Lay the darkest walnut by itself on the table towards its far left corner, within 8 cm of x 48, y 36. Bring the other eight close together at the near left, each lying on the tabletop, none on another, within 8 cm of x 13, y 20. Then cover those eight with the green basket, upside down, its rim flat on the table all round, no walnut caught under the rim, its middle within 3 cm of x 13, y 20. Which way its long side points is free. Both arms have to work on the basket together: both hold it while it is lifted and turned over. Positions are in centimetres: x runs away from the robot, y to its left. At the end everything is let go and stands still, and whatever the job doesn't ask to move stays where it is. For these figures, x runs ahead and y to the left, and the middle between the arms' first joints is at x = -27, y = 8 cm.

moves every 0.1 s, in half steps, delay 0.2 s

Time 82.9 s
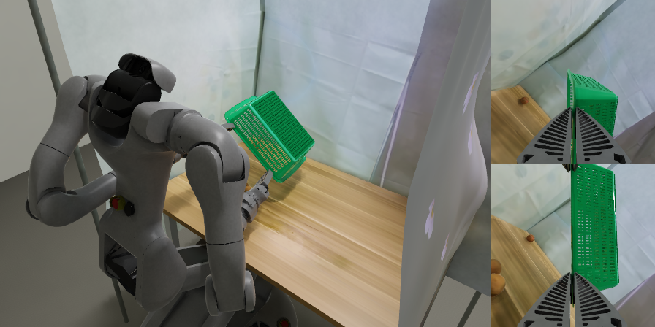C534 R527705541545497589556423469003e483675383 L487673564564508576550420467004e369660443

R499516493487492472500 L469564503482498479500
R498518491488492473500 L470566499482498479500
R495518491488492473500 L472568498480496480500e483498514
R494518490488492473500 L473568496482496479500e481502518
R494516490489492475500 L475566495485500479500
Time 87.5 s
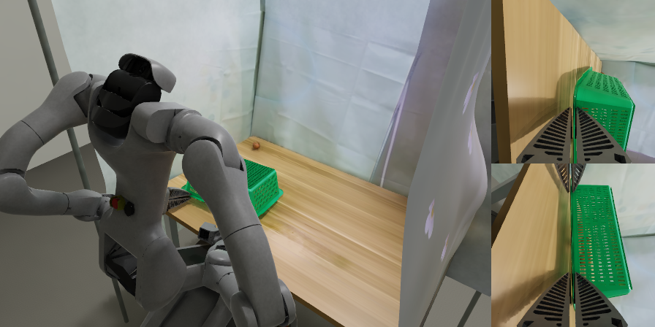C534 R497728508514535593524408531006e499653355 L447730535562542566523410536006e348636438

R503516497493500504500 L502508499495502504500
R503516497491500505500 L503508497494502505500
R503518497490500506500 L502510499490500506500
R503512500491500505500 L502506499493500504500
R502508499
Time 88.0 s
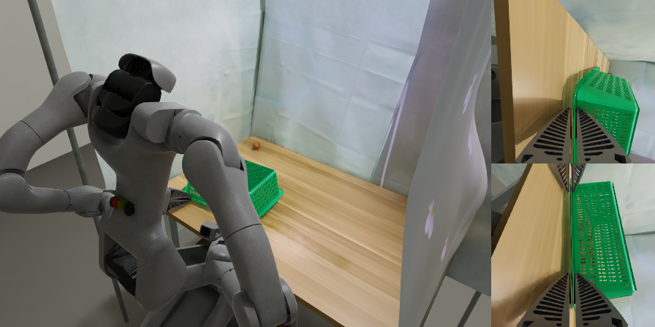C534 R497731508513542590528411537007e500654356 L447732534560549563527413541007e348636438

R503506497
R503506497
R503506497
R503506497
R503506497
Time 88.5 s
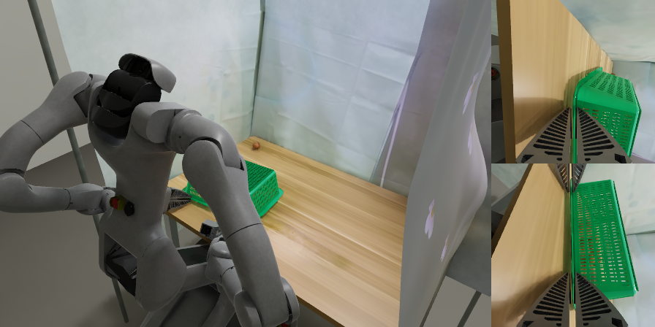C534 R497732508512544589529413539007e501654356 L447733535560550562528414543007e348636438

R503506497
R502506499
R502500499500500500514 L502494499500500500514
R502494499500500500510 L502488499500500500509
R502482499500500500527 L499482498500500500526
R500474497500500500522 L499476498500500500522
R500472497500500500534 L497474497500500500534
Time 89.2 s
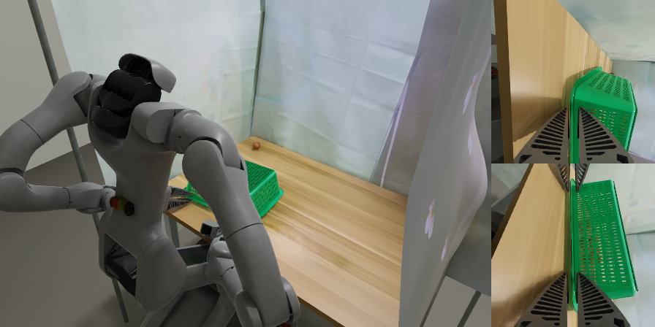C534 R497732508512544589529413540021e501653356 L447731534560551562528414543020e348635437

R500472497500500500525 L496476498500498500525
R499476496502500499526 L493482495498498501526
R498480494500500497517 L493486495498500501517
R494486490500500497509 L491492489500500500509
R490492485 L487496485
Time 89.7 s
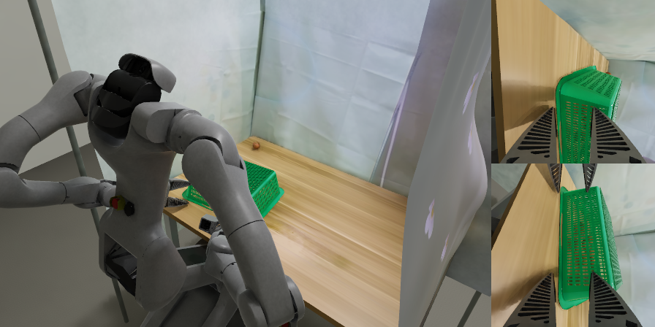C534 R496726507512545589530413540068e503650354 L447725533560551562528414543068e347630436

R491486487503500500500 L488490486502500499500
R492476488506500500500 L491482489503500497500
R500462487509500498500 L489464496506500495500
R504452486512500498500 L486452499508500494500
R505448488512500498500 L486448502509500492500
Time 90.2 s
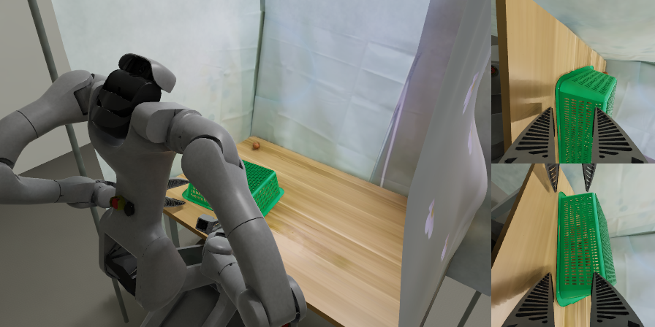C534 R495721504512542590529412538073e504646351 L445721531561549563526413542072e346625434

R505448488510500499500 L487448503509500492500
R505452488510500499500 L488454505506500492500
R504458489510500499500 L490458506506500492500
R502478493 L495476504
R500492497 L498494501
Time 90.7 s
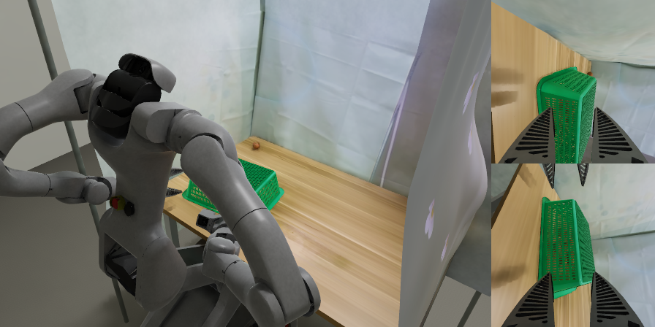C534 R497708501513533593528408528073e508639349 L442709532564540566520409536072e343617434

R501496502
R501496502
R501496502
R501496502
R501496502
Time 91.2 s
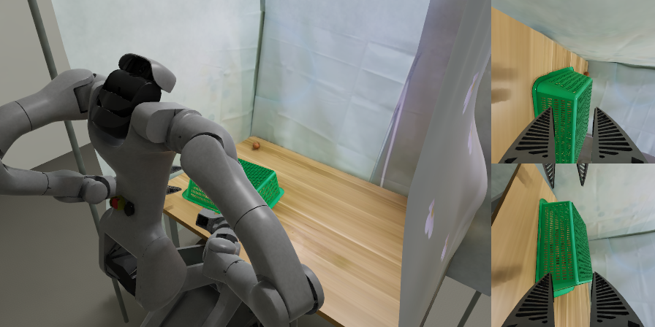C534 R497707500513532594528408528073e510637348 L442707532564538566519408535072e343616434

hold
hold
hold
hold
hold
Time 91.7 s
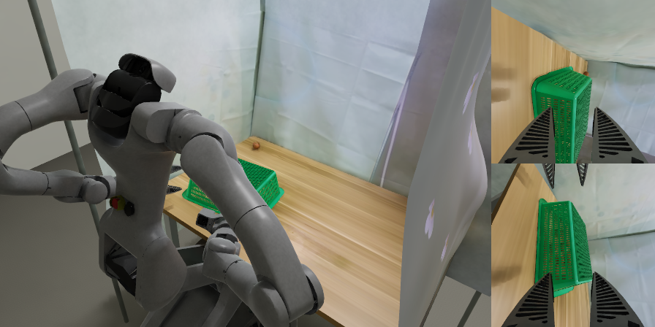C534 R497707500513532594528408527073e510637348 L442707532565538566518408535072e343616434

hold
hold
hold
hold
hold
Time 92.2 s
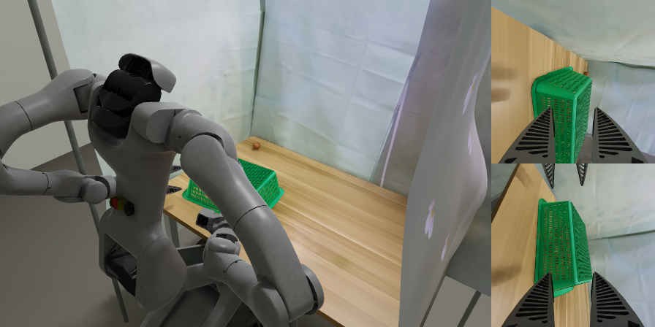C534 R497706501513532594528408527073e509637348 L442707532565538566518408535072e343616434

done
